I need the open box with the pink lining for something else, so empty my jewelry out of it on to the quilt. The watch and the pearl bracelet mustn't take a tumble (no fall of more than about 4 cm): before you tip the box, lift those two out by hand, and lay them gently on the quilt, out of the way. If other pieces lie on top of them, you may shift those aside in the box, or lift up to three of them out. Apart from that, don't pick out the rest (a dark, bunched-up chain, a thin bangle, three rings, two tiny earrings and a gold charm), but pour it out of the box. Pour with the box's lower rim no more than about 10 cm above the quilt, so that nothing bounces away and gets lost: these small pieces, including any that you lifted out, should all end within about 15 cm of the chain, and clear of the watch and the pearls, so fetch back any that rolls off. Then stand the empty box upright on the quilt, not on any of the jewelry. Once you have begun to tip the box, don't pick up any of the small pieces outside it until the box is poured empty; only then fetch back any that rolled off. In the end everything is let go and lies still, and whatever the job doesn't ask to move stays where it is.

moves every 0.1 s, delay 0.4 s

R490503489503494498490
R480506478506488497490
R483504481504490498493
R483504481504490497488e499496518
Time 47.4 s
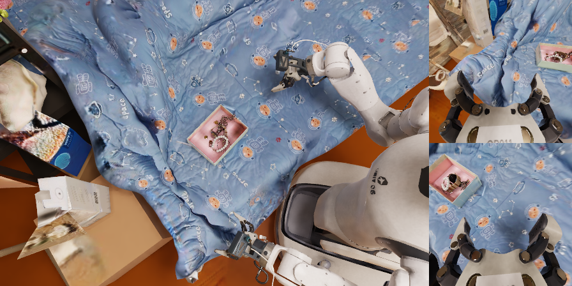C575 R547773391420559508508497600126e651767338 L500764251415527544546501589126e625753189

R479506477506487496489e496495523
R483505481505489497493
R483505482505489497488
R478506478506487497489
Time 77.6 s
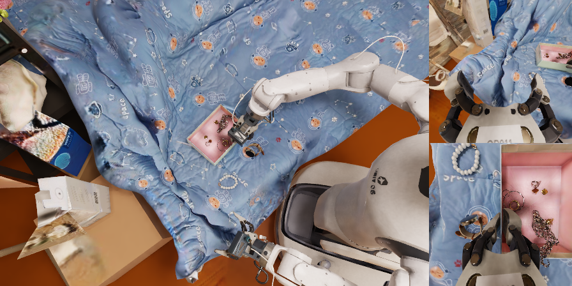C575 R516800331457575450424500565002e619738377 L500764251415527544546501589126e625753189

R502492500
R500484499
R498476499
R498481500
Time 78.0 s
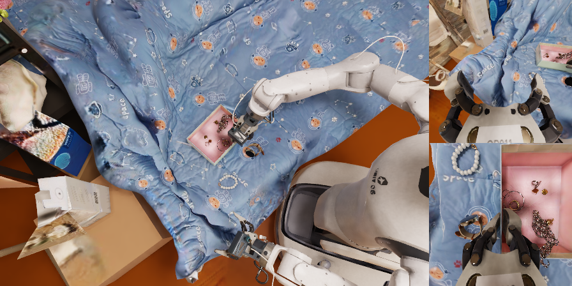C575 R516800331457575450424500565002e619738377 L500764251415527544546501589126e625753189

R498491500
R500498500
R499498500
R499498499
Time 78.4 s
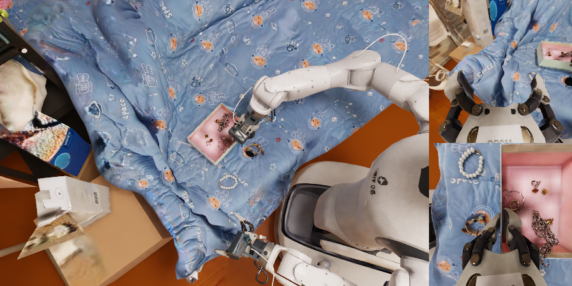C575 R516795331457575450424500565002e620737378 L500764251415527544546501589126e625753189

R499498499
R499498499
R499498500
R499498500
R500498499
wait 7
R500493505495506497499
R500487509490511495499
R500483512488513495499
R501483510488513495499
R501483510488513495500
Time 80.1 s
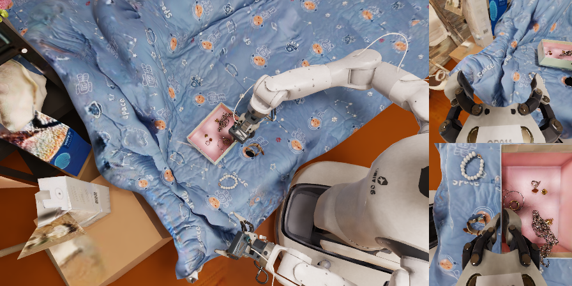C575 R516793331457575449425502566002e620736379 L500764251415527544546501589126e625753189

R501483510488513495500
R501484511488513495500
R501485511488513495500
R501487511488513495500
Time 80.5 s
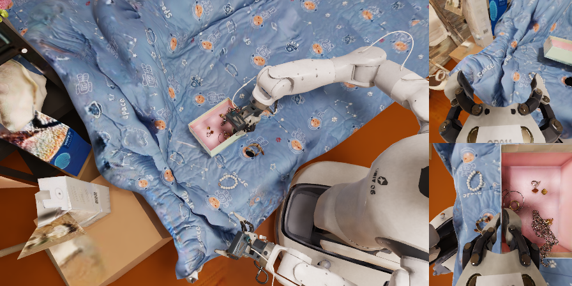C575 R516786335453569445439520577001e624736381 L500764251415527544546501589126e625753189

R501488510488513495500
R502489510487513495500
R502489510487513495500
R501491511488513494500
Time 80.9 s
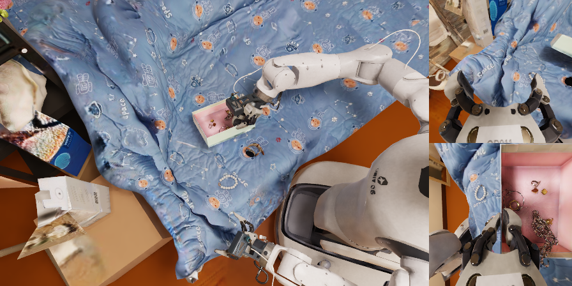C575 R516779339447562443457538582001e628735383 L500764251415527544546501589126e625753189

R501492510488513495500e511507498
R501494510488513495499e512508497
R501495510487513495499
R501493510488513495500
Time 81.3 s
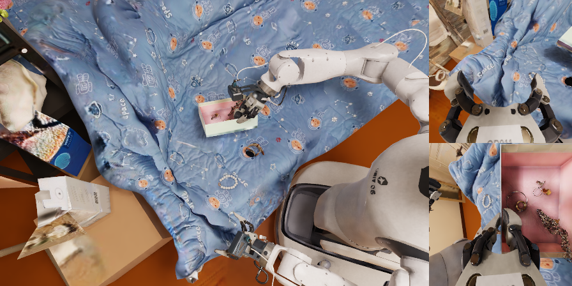C575 R516774343441557443474554580001e632735384 L500764251415527544546501589126e625753189

R502491511488513495500
R502489510488513495500
R501489510488513495500
R501489509488512495500
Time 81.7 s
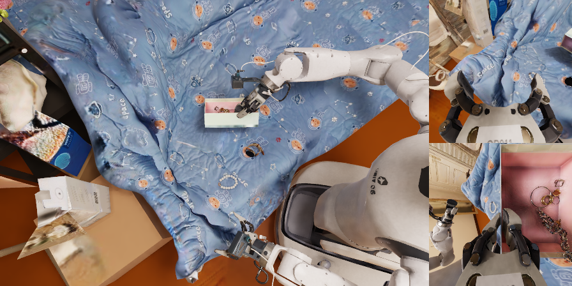C575 R516771348433551446497571570001e637738384 L500764251415527544546501589126e625753189

R501490510487513495500
R501490511488513495500
R502491510488513495500
R502492510488513495500
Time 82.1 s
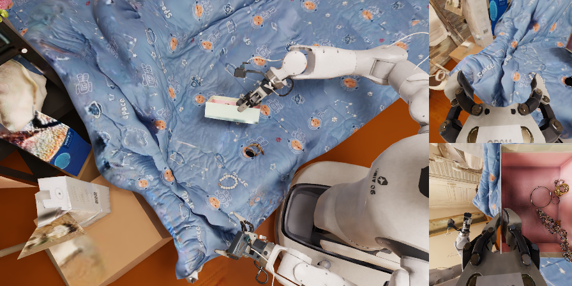C575 R516766352427547450515582555001e641738384 L500764251415527544546501589126e625753189

R502493510488513495500
R501494509487513495500e505515488
R501494509487513495500e504517486
R501494509487513496500
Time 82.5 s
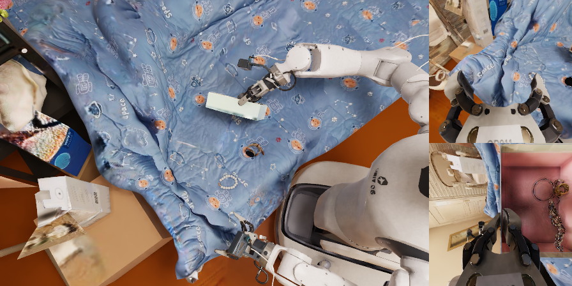C575 R517762357421544457531588535001e645740383 L500764251415527544546501589126e625753189

R501495509487513496500
R501497509487513495500
R500498509487513495500
R505499513487507501500e510503496
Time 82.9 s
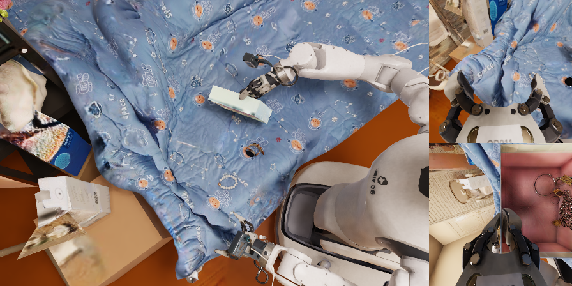C575 R517759361417544465542590512001e647745379 L500764251415527544546501589126e625753189

R510501515487501507500e519496504
R513508523488501506500
R513507522487501506500
R513505523488501507500
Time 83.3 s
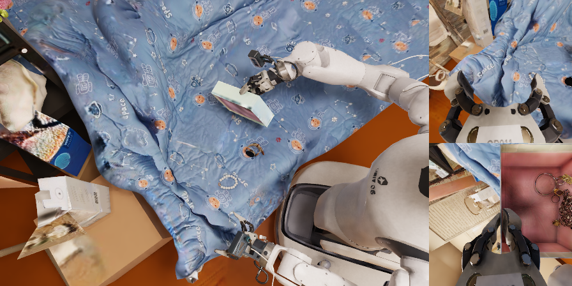C575 R517757365414542471547587487001e648751373 L500764251415527544546501589126e625753189

R513505523488501506500
R513507522487501506500
R512507522487501507500
R512509521487501507500
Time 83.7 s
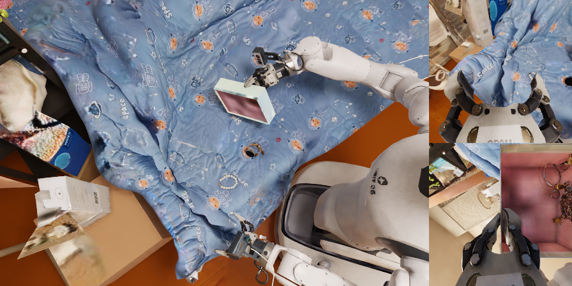C575 R522757372410526465537588471001e654750373 L500764251415527544546501589126e625753189

R512509521487501507500
R512509521486501507500
R511508521486501507500
R506505513492501504500
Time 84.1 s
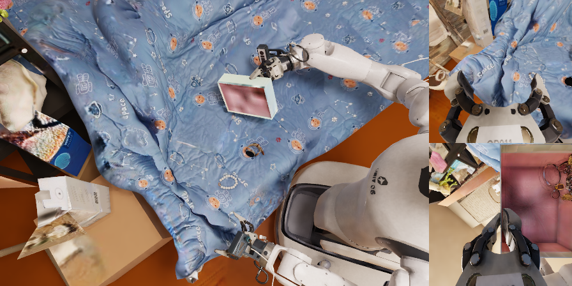C575 R527758380408510461528585455001e656751372 L500764251415527544546501589126e625753189

R505505511494501503500
R506503511492500505500
R506506512492501504500
R503505507495501502500
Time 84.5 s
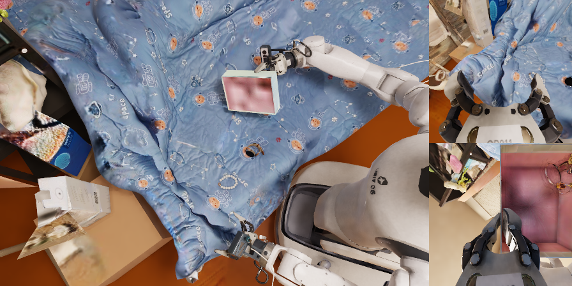C575 R531760387408494461520578441001e655752370 L500764251415527544546501589126e625753189

R503504505496500502500
R503503505495500503500
R503504506495501503500
R503504505496500503500
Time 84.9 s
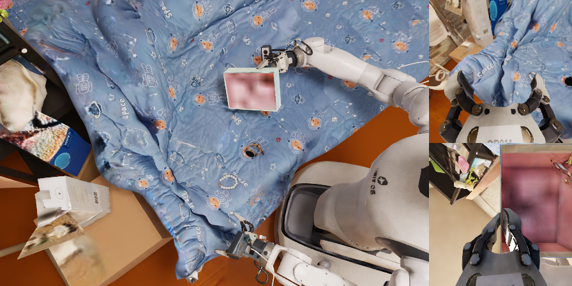C575 R533761391408485463515573434001e653753370 L500764251415527544546501589126e625753189

R503504505496500502500
R502505506495500502500
R501504503497500501500
R500503501
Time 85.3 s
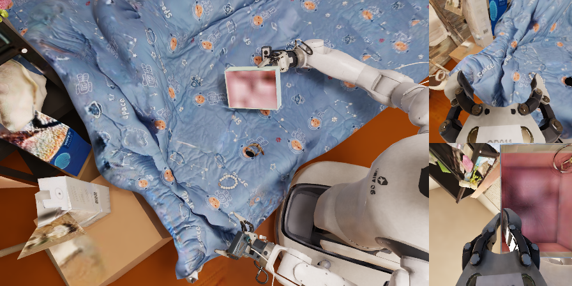C575 R535762393409479464512570430001e651754369 L500764251415527544546501589126e625753189

hold
hold
hold
hold
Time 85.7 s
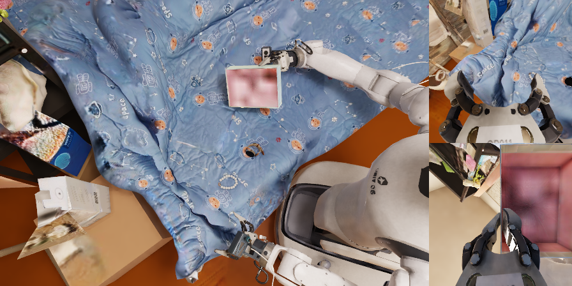C575 R536763395410476464511567427001e649754369 L500764251415527544546501589126e625753189

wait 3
R498496491506497503500
R495490483513494506500
R493490481517493507500
R493491482517494507500
R494495482516494507500
